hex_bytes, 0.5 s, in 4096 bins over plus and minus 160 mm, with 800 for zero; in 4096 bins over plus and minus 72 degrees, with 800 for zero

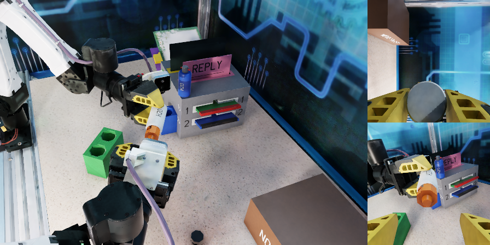R -51 434 388, 12 0 99, 98 17 -11, 63. L -40 431 506, 75 -1 -66, 0 -100 1, 33. Camera 658, 2 67 74, 100 -3 0

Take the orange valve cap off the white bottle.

8197EA8E280E8027ED51A8007FB800800800800FFF
